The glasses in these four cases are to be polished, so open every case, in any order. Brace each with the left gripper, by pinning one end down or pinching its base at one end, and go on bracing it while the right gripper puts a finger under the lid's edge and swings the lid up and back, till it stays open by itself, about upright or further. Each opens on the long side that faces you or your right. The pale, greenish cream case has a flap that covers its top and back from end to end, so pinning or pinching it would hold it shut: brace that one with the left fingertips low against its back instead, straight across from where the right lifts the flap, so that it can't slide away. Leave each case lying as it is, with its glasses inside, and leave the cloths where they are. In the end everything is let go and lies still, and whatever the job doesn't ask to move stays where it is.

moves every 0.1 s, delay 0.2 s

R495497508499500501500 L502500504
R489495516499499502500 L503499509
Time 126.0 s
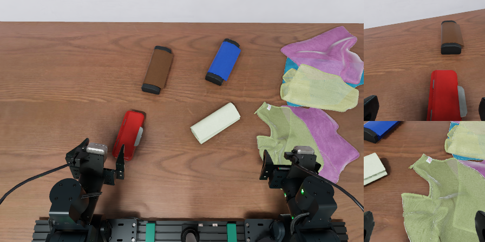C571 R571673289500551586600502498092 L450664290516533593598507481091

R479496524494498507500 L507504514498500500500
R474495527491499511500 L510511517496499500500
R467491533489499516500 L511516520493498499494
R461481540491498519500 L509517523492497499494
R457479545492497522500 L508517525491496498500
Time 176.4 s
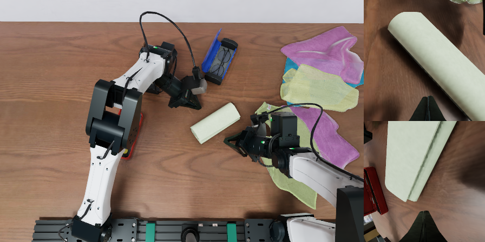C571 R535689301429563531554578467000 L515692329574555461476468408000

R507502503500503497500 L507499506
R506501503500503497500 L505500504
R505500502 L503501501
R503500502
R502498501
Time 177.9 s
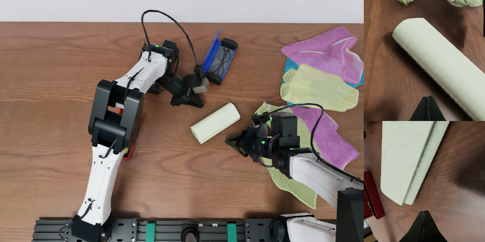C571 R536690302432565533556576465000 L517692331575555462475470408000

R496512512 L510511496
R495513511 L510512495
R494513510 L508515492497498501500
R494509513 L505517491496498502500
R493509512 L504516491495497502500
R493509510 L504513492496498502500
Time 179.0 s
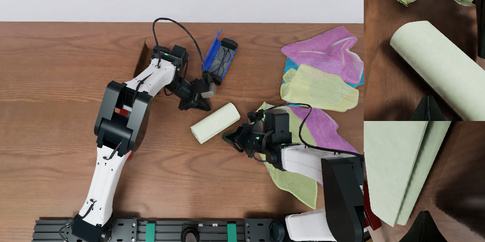C571 R535697307432565534555576464000 L523696330575555463474473407000

R495504507 L499512493496499502500
R495502505 L498510494497499502500
R495502505 L497507495497498501500
R495502505 L497507495497499501500
R496502505 L497505495497499502500
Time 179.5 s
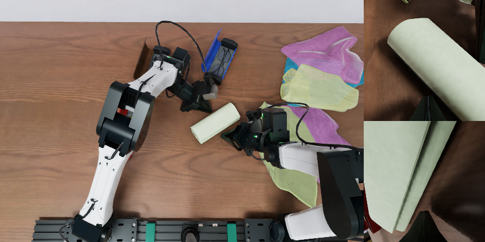C571 R534698308432565533555575464000 L525698329575555463474472407000

R497502503 L497504496
R498501502 L498504496
L498503497
L499501499
hold
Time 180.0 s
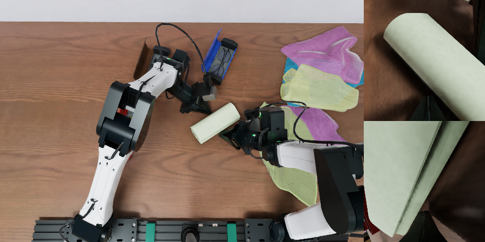C571 R533698309432565533555576465000 L524700328575555462475470408000

hold
hold
R500499501501499501500 L499500498499500500500
R499498502502499501500 L498499496498500501500
R499497503503499501500 L498499496
R498495503503499502500 L499498498
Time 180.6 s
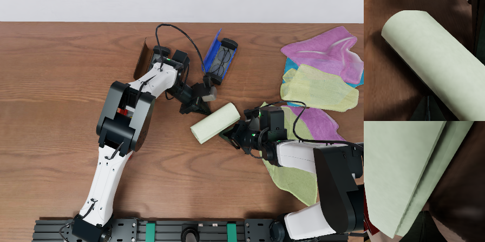C571 R533698309432565534555576465000 L524700328574555462476469408000

R498494504504498502500 L500497499
R497492505505498503500 L500497500
R496490506506498504500 L500497501
R495489506506497504500 L500497501
R494487507507497505500 L502497502502500498500
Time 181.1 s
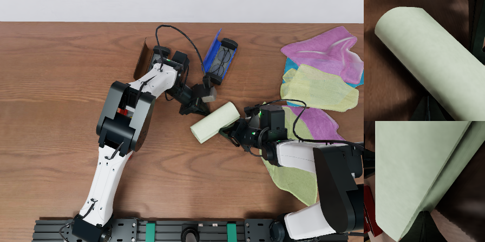C571 R532697312431562537554578470000 L523701327574555461476468408000

R493486505507496505500 L504497504504501498500
R493486512501498509500 L503497504503500498500
R493489516495500512500 L502496504503500498500
R494491513494500511500 L502496503503500498500
R496493511495501508500 L501496503
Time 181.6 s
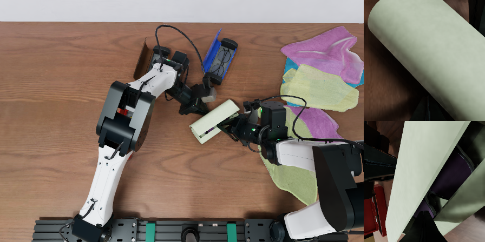C571 R530692317427555540550583477000 L523701327574556462476468408000

R498493511497501505500 L501496504
R499494513498500504500 L500496504
R500496509498500503500 L500496505
R500498505498500502500 L499496507503499499500
R501498504497500502500 L497495510504499498500
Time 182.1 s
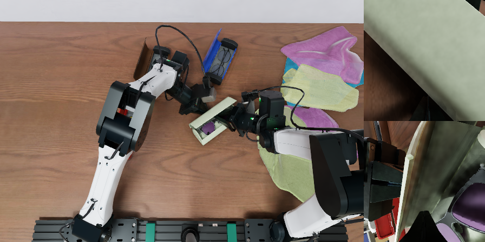C571 R527689324423550539544586475000 L523701328574556462476469408000

R501497505498500502500 L496496511504498499500
R501496506 L495496513504498499500
R501496506 L495496513504498499500
R502497505 L494496514504498499500
R502498502 L494496513504498499500
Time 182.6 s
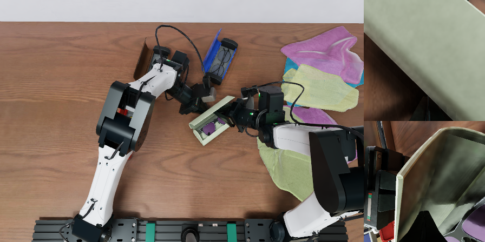C571 R527688326423550539543586474000 L523701328574556463476469408000

R502499500 L494496513504498499500
R502499499 L495496513504498499500
R502499499 L495496513504498499500
R502499499 L495496513504498499500
R502499499 L496496511504498499500
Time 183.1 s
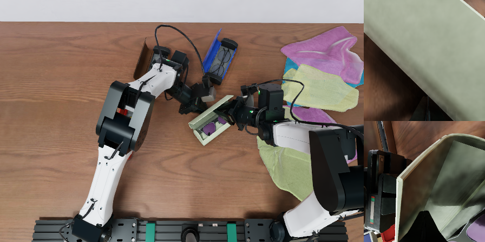C571 R527688327423550539543586474000 L523701328574556463477470408000

R502499499 L498496508503499499500
L500496504
L501496502
L501497501
L500497501
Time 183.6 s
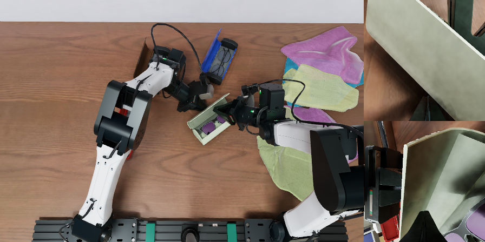C571 R527687327422550538542587473000 L522701331575556466478472406000

L500497501
L500497501
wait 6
R503494496 L496495506
R506488491 L491491512
R511477483501500500540 L484481518
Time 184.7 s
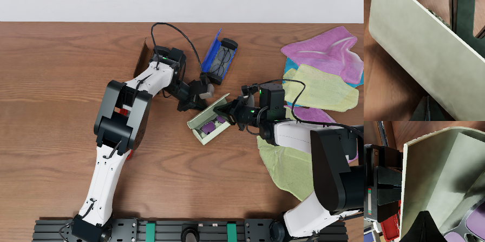C571 R527688327422550538542586472000 L522700332575556466478472406000

R513467476504499500540 L479479519
R516466465504498500540 L476475510
R517470457503497500540 L475475501
R517474452503497500540 L476473486499502500540
R516476451505496500523 L478461482502502499540
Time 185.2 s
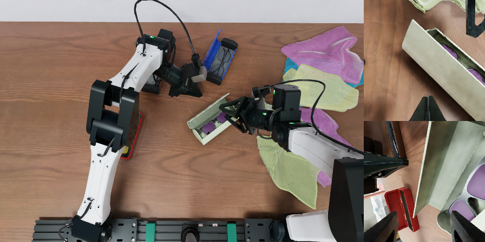C571 R533677320423551539541586469058 L514686338576556467480472406000

R515481452505496500508 L478456475503502499540
R514485453505496499500 L478463469502502499540
R511490458505495499500 L479480467500502500540
R509492463506495499500 L481491468498502500524
R506496471506495499500 L485501472497502501508
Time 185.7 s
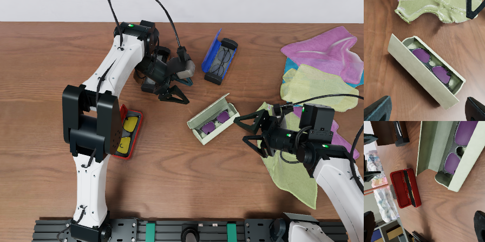C571 R542666302423551539540585467090 L505668331577556469480475405075

R503498475506495499500 L487505475497502501500
R500502483505495500500 L492508482497502501500
R498505489503496500500 L495509489497501501500
R497507492502497500500 L497509492497501501500
R496508492 L498509492497501501500
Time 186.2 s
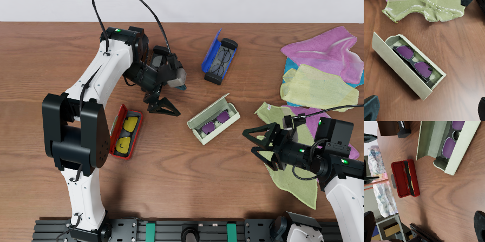C571 R545662294423550540541586471090 L500664323576556468479476405090

R496508492 L498509493497501501500
R496508492 L498509493497500501500
R497505495 L499507495
R498502497 L499504497
hold
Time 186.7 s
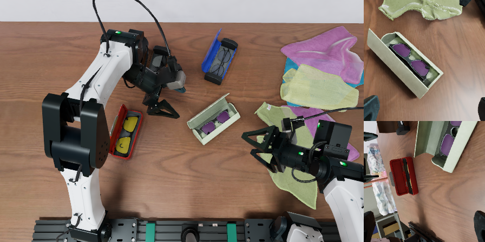C571 R545664292422550539541587472090 L499666321576556467478473406090

hold
hold
hold
hold
hold
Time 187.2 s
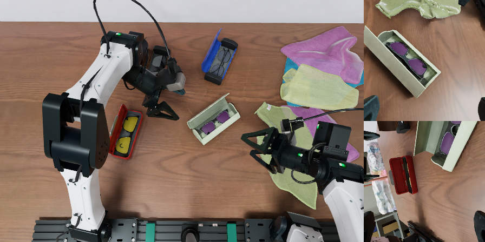C571 R545664291422549539542587473090 L499666320576556466478472406090

hold
hold
hold
hold
hold
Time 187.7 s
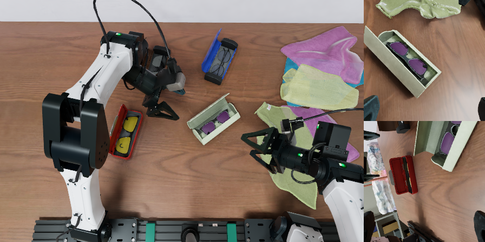C571 R545664291422549539542587473090 L499666321576556466478473406090

hold
hold
hold
hold
hold
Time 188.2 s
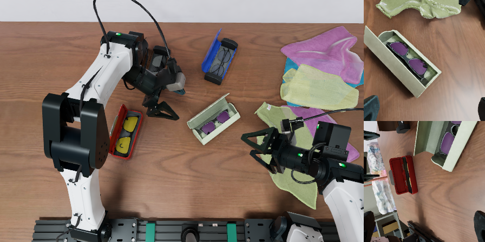C571 R545664291422549539542587473090 L499666321576556466478473406090

done
